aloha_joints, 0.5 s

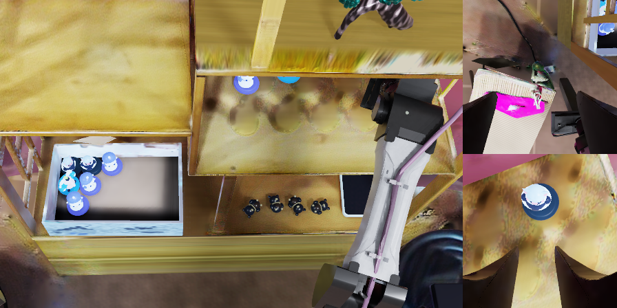R joints -19 98 116 -58 1 0, 409 -372 336, 72 -26 -65, -34 -94 0, 39. L joints 35 99 124 -93 17 33, 280 391 308, 45 -4 -89, -3 -100 3, 87. Camera -110 -6 1166, 43 -10 -90, -3 -100 9
[0.617, 1.732, 2.164, -1.629, 0.296, 0.581, 1.00, -0.326, 1.705, 2.020, -1.019, 0.016, 0.006, 0.45]

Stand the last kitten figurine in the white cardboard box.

[0.617, 1.732, 2.164, -1.629, 0.296, 0.581, 1.00, -0.327, 1.876, 2.231, -1.064, 0.015, 0.005, 0.65]
